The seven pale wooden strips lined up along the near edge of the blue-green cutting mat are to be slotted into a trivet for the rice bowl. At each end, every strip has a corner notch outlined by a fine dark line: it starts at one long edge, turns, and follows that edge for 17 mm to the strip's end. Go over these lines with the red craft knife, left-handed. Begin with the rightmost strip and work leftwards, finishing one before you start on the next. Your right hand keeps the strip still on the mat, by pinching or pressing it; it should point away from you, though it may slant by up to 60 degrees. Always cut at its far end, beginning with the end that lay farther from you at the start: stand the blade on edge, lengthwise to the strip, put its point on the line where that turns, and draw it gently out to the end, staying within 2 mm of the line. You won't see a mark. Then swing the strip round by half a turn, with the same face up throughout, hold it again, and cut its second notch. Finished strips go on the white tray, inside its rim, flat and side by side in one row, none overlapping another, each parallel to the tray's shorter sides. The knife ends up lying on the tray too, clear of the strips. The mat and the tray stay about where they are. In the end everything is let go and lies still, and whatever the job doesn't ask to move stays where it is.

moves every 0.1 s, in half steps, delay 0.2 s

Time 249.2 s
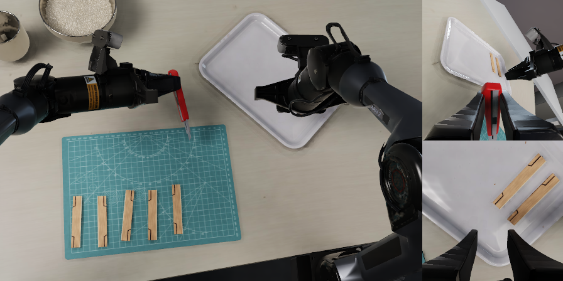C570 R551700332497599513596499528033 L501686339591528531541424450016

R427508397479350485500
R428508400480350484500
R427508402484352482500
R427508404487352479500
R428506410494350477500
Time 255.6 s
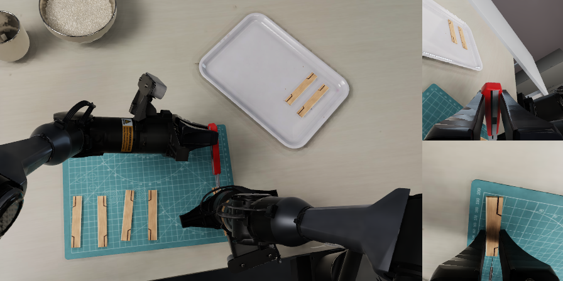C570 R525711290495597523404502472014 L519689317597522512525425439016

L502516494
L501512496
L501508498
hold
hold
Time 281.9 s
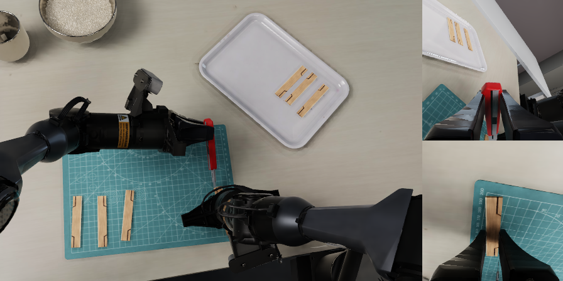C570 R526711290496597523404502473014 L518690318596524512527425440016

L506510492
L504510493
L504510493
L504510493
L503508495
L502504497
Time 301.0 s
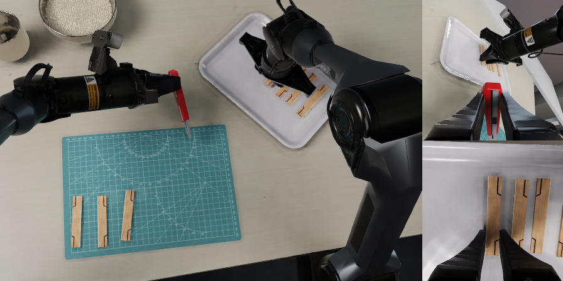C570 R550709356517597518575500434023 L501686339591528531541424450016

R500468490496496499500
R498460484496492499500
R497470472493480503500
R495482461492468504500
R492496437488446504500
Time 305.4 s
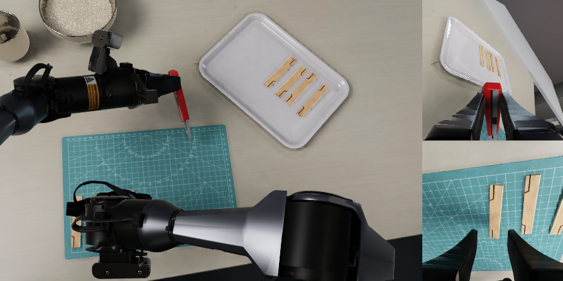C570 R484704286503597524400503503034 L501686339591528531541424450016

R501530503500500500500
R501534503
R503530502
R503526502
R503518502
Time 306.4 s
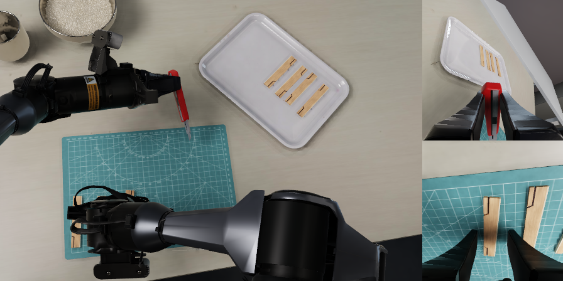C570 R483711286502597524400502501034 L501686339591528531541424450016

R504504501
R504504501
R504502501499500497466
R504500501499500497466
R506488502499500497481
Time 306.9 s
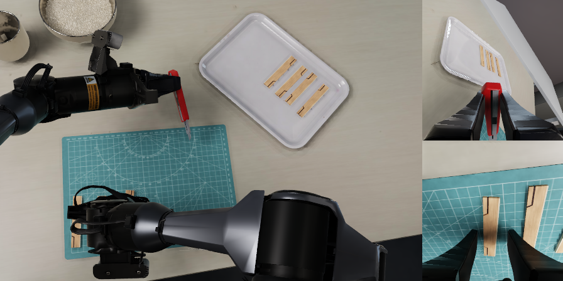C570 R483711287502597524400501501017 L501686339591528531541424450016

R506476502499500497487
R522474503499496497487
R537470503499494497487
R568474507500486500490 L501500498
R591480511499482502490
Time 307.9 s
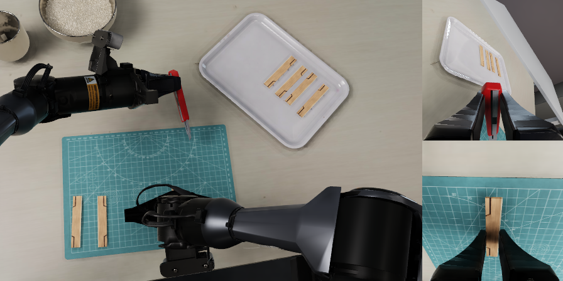C570 R511708288502597523401505486014 L502686338591529531541425449016

R569496513503478507490 L560502430502520494490
R535506509503486507490 L563508425501522491490
R512514508503490507490 L565516423501522491490
R498514506502494504490 L557518430501518491490
R495514504 L549524439500516493490
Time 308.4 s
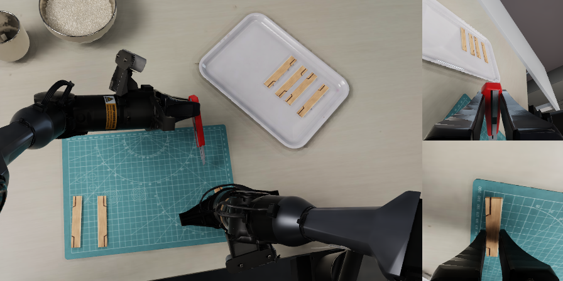C570 R526710290497597522404503473014 L514688324595526518531425442016

R498510503 L536524454499512494490
R501504503 L524522468498508496490
R501502503 L512516482497504498490
L508512488
L504512491
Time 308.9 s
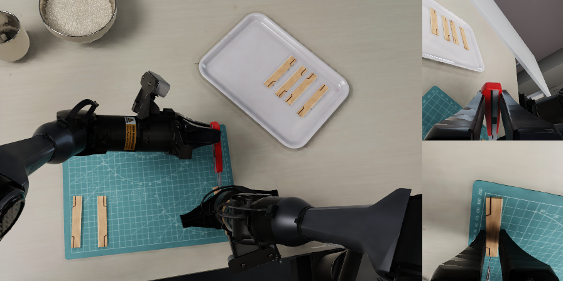C570 R526711290496597523404502472014 L520690317596524512526425439016

L503512492
L503512492
L503512492
L502510494
L502506497
hold
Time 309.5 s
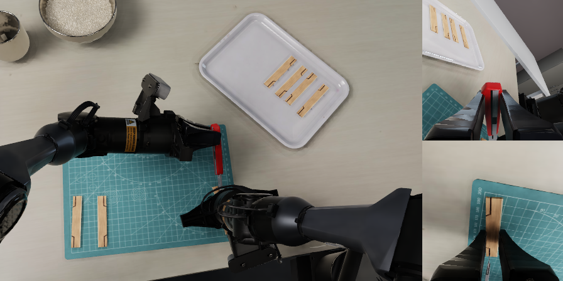C570 R525711290495597523404502472014 L520691317596524511526424440016

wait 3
L499502502
L499504502
L499508502
L500510500
L500508500
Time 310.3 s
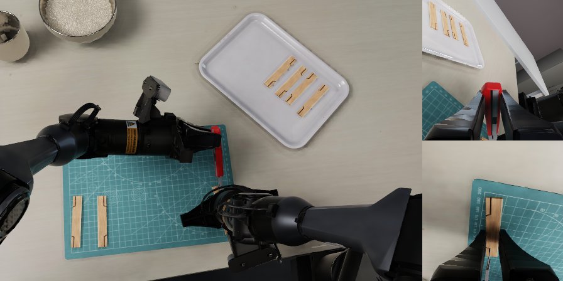C570 R525711290495597523404502472014 L520692317597524511525424440016

L499504502
L498504503
L497504505
L497504505
L497504508
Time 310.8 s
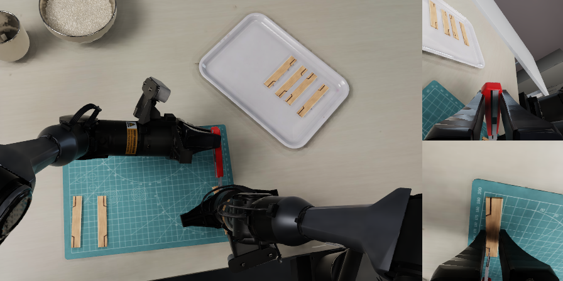C570 R525711290495597523404502472014 L520692316597523511525424440016

L496504509
L495504514
L494504515
L494502515
L493504514
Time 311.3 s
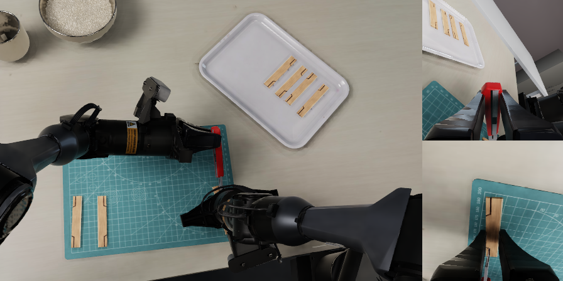C570 R525711290495597523404502472014 L520693317597522511524423441016

L493502514
L493502514
L493502514
L493502514
L493502514
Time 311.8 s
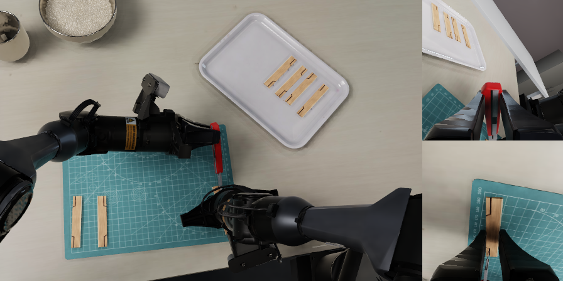C570 R525711290495597523404502472014 L520693319597522511524423441016

L493502514
L494502513
L494502513
L493504514
R500498500 L493496517
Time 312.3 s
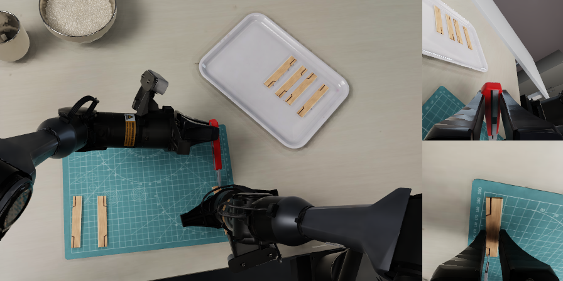C570 R525711290495597523404502472014 L519693320597522511524423441016

L493490517
R498486499 L487490520501498503490
R498476499 L481490524501494503490
R500468500500504500490 L469484535501490506490
R494462501501510503490 L461476543501486506490
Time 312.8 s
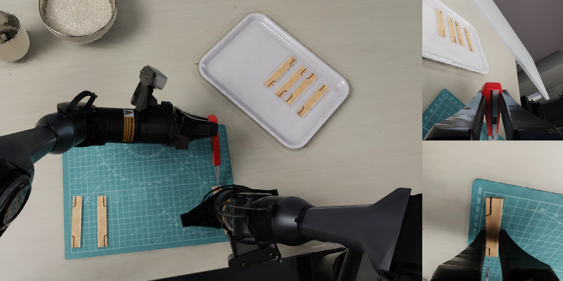C570 R526711290496597523404503472014 L518692322597522511525423441016

R489466502503526507490 L451470551501482506490
R487474501503540507490 L446466558503480507490
R487480498503568507490 L443470558502478508490
R487484498504586505490 L445478557502478508490
R488488497502610504490 L451482551503482507490
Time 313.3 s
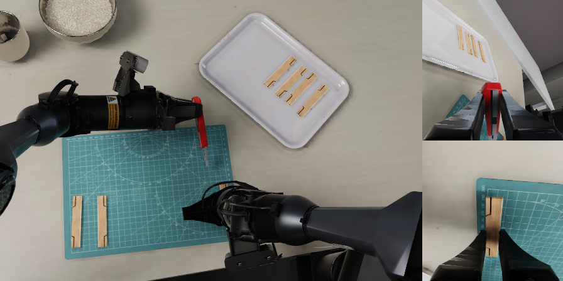C570 R527708290503597523400503499014 L508689332594525523534423447016

R491490496503628502490 L458482544503484507490
R490490493502642504490 L470482533502488504490
R491490492502650504490 L479482524502492504490
R493488493502654504490 L487484515504496505490
R494488491502656501490 L491484513505498503490
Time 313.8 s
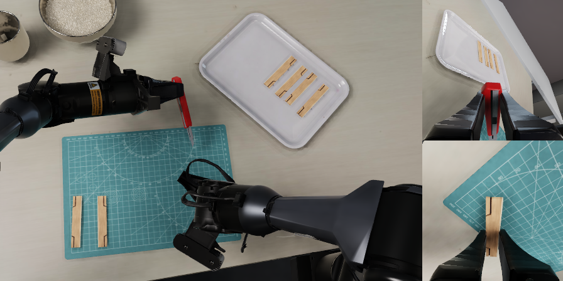C570 R526708290520597516429503571014 L502688338591527530539423451016

R494488491502656501490 L493486510505498503490
R491488492501654503490 L493486510
R490488490502652504490 L493486510
R488488492502650504490 L493486510
R487488494501636503490 L494488508
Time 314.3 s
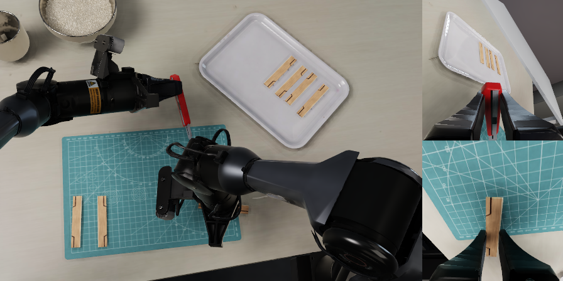C570 R527708289525596489540500592014 L502687338591528531540423450016

R486488495501624503490 L497492505
R489490495501600503490 L499496502
R490490493501582503490
R487494498504556505490
R484496502505536506490
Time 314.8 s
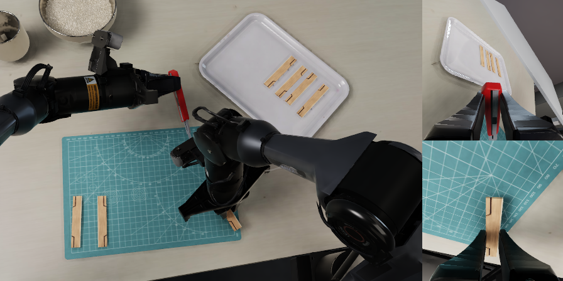C570 R527708288515596474590498543014 L501686339591528532541424449016

R485504504505520506490
R487510505504510508490
R487510505504504508490
R488508504504502505490
R488502504504502505490
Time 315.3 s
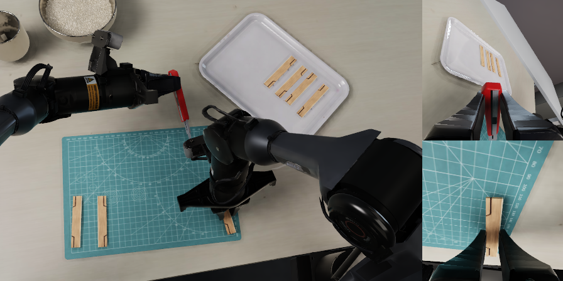C570 R526711288510596474596498528014 L501686339591528532541424449016

R489500502
R489498502
R489498502
R490494500507500504521
R490488500512500508521
R491488496528500512516
R491486496542498516500
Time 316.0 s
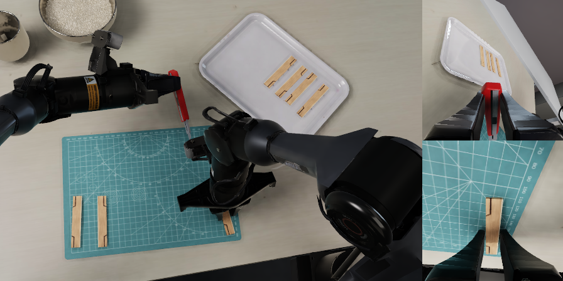C570 R527711287509597476596498527032 L501686339591528532541424449016

R492488494559498521500 L504502493
R491486499566498523500 L508502488500504500490
R490490500560498522500 L521504473501508498490
R486492503549498521500 L531506458499512497490
R483494503532498517500 L543508440501518496490
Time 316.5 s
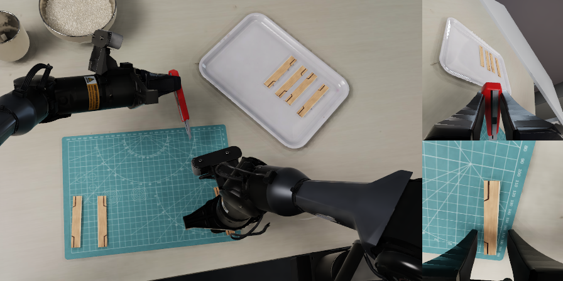C570 R528711285502600509596496527033 L502686339591528531541425449016

R482494505518498512500 L554506428502520494490
R485494504509498508500 L556512425502522494490
R490494500505496506500 L556516425501522491490
R494494498504496505500 L550518430500520493490
R495496497 L546522437500518493490
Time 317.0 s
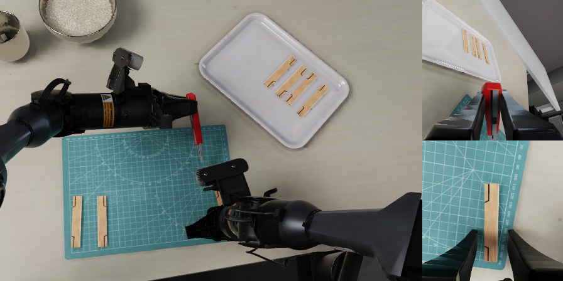C570 R527712286497597523597497526033 L512688326594527519533425443016

R495496497 L531526454496512495490
R495498497 L522524464496508495490
R496500495501496503467 L510520478495504497490
R496504495501496503467 L506516485
R501504496500496500481 L502514489
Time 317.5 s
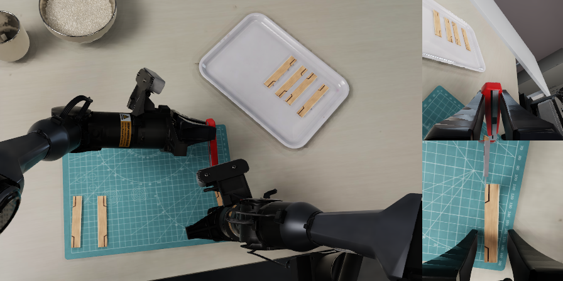C570 R527712286495597524597499526019 L518689318596524512526425439016

R504504498501498498487 L503514492
R505504496501498498487 L501514491
R505504496501498498487 L501514491
R505504496 L502512494
R505502496 L501506496
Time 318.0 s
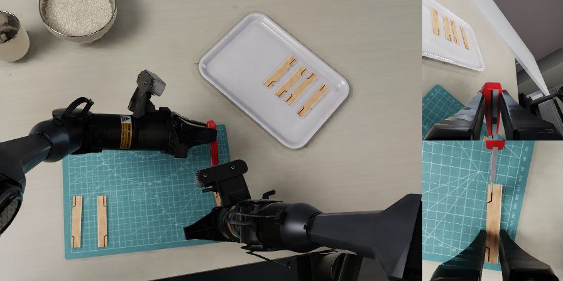C570 R526712286494597524597500526014 L518690318597523511526424440016

R505504496
R505504496
R505504496
R505504496
R505504496
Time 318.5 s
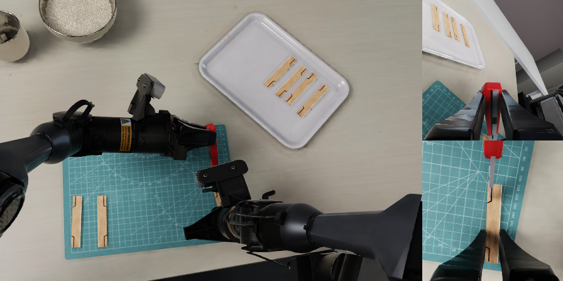C570 R526712286494597524597500526014 L518691317597523511525424441016

R505504496
R505504496
R503504495
R505504496
R505504496 L501500498
R505504496 L503500495
R505504496 L504502493
R503504495 L504504493
R505504496 L504508498
R505504496 L502512501
R505504496 L499512502
R505504496 L499508502
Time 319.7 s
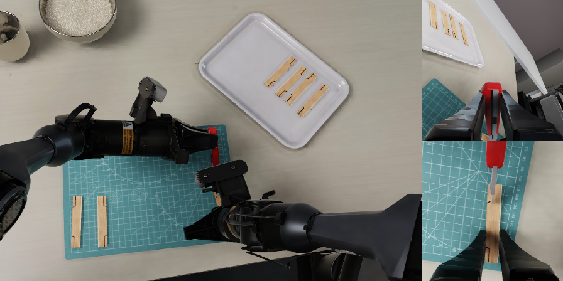C570 R526712286494597524597500526014 L519692316597523511525424440016

R505504496 L498504503
R505504496 L497504505
R505504496 L497504505
R505504496 L497504508
R503504495 L496504509
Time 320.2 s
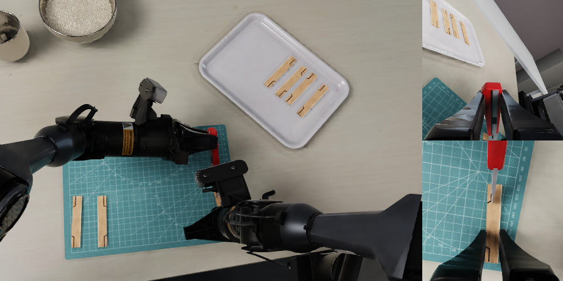C570 R526712286494597524597500526014 L519693316597523511524423441016

R503504495 L495504511
R505504496 L495504514
R505502496 L494502515
R505504496 L494502515
R505504496 L494502515
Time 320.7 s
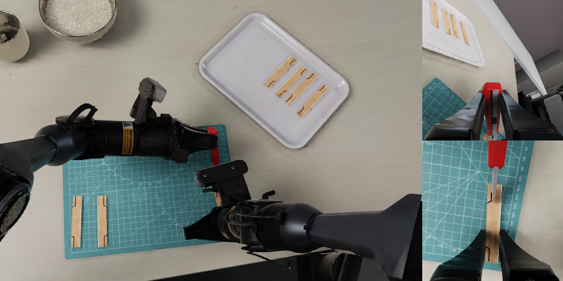C570 R526712286494597524597500526014 L519693317597522511524423441016

R505504496 L494502515
R505504496 L493502514
R503502495 L493502514
R505504496 L494502515
R505504496 L494502515
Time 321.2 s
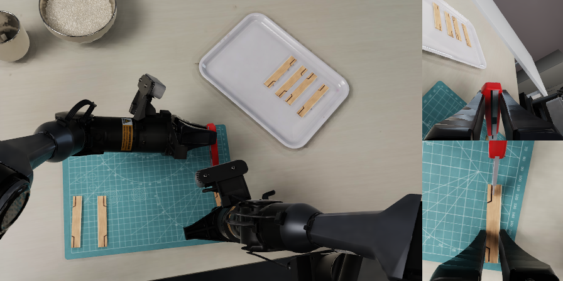C570 R526712286494597524597500526014 L518693318597522511524423441016

R505504496 L494502515
R505504496 L493502514
R505502496 L493502514
R505502496 L495502511
R505504496 L496502509
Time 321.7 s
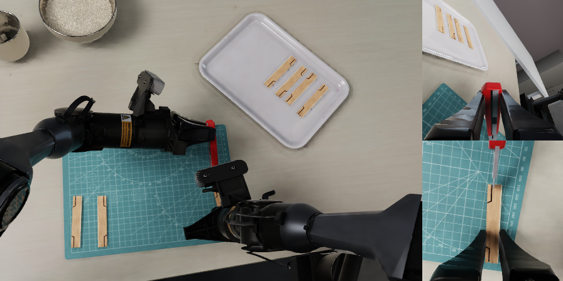C570 R526712286494597524597500526014 L518693320597522511524423441016

R505504496 L497502508
R503504495 L497502508
R505504496 L497502508
R505504496 L496502507
R505502496 L497502505
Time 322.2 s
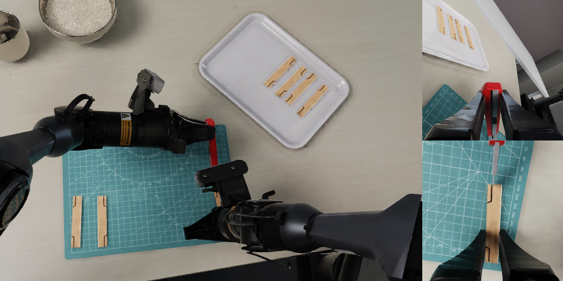C570 R526712286494597524597500526014 L518693321597522510524423441016

R503504495
R503504495
R505504496
R505502496
R505504496
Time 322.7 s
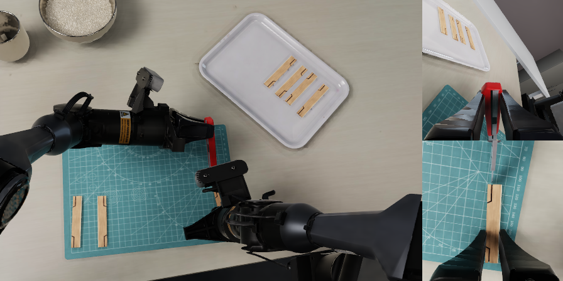C570 R526712286494597524597500526014 L517693321597523511525423441016

R505504496
R505498496 L490494510500496500490
R505492496 L481490521499492502490
R505464496 L466478540499486504490
R504438498 L455464552499482504490
R503434509500502500490 L448458562502478504490
R501440523501506503490 L444458564502478504490
R507460553501518503490 L449468557501478503490
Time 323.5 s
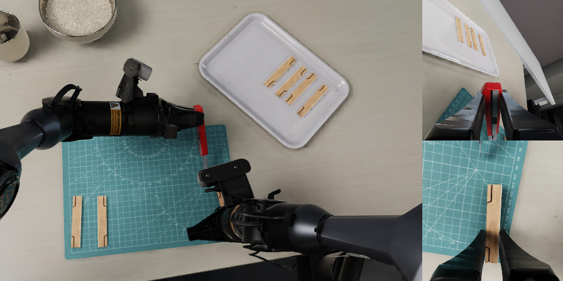C570 R528706286495597523597498525014 L509690330594526521534423445016

R514472579502526501490 L453474551501480503490
R521480616503540502490 L469478535502486501490
R529486638502548501490 L481478524502492501490
R534488656502554501490 L493480510
R536488665503556502490 L498480503
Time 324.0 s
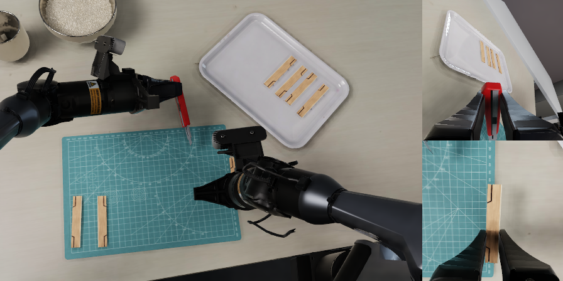C570 R533703306502597523600498499014 L501688339591529531541423451016

R538488668503558502490 L500482500
R541488668502558501490 L500482500
R542488666502558501490 L502484501
R541486661502560501490 L502482501
R535486640502554501490 L500486500
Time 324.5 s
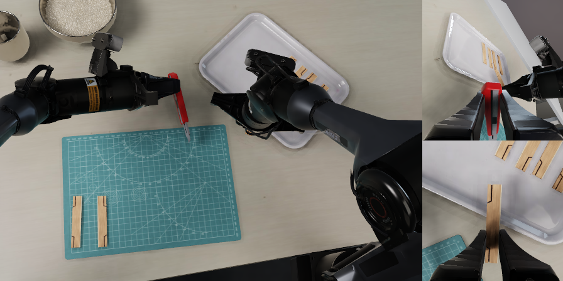C570 R540704337510597521593499463014 L501688339591529531541423451016

R532486621502548501490 L500492500
R520490584500534500490
R514494558500524500490
R506504531502514501490
R499512516503508499490
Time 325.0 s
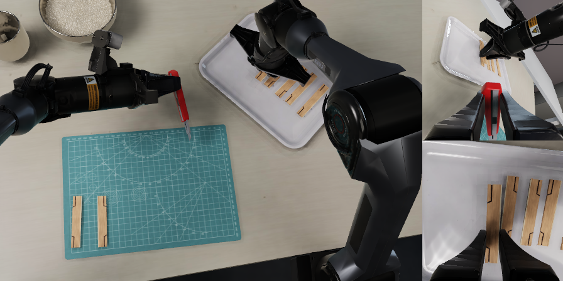C570 R546706360516597517578498437014 L501686339591528531541424450016

R496510509
R496506509
R495496511506498502490
R495488511506498502490
R496486509506498499490
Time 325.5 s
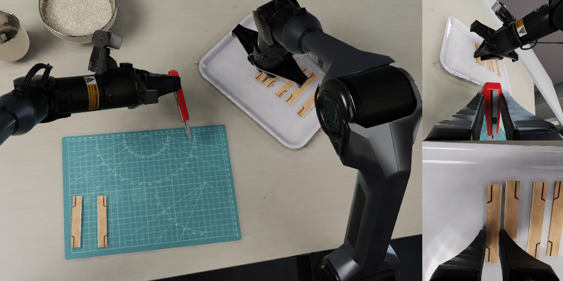C570 R547711360517597514575496434014 L501686339591528531541424450016

R497486508
R497486508
R494486508
R496488507
R496488507
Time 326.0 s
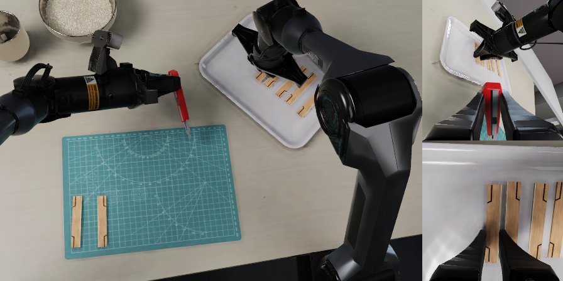C570 R547711361518597514575496434014 L501686339591528531541424450016

R496490507
R497490505
R497490505
R497492505
R498494503
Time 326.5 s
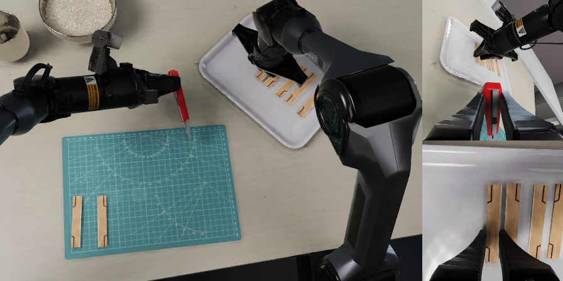C570 R547710361518597515575497434014 L501686339591528531541424450016

hold
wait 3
R500506500
R500514500
R500516500
R501518498
